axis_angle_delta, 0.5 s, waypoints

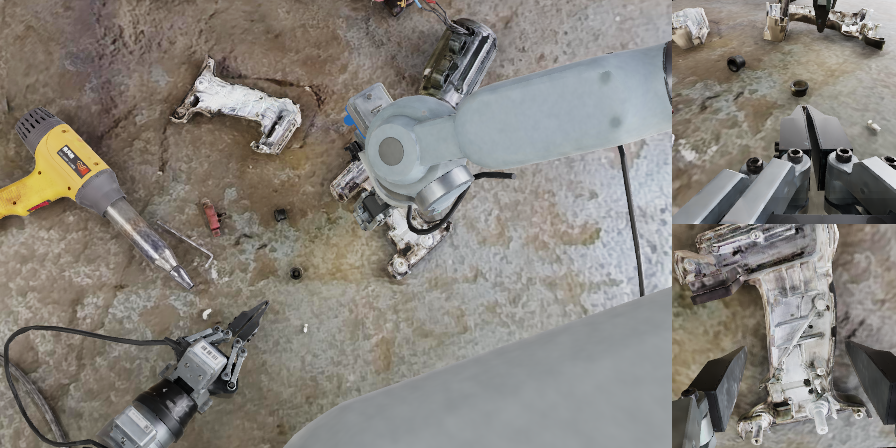R 322 -114 22, 1 0 -100, 20 -98 0, 66. L 258 81 29, 48 -82 -31, -86 -50 0, 3. Camera 106 40 1189, 19 -7 -98, -33 -94 0

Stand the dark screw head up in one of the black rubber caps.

right position: 0.0 -0.3 0.0; rotation: -0.96 0.24 0.13 0.4; gripper: 6.7
left position: 0.3 -0.1 0.2; rotation: -0.24 -0.86 0.45 0.3; gripper: 0.0
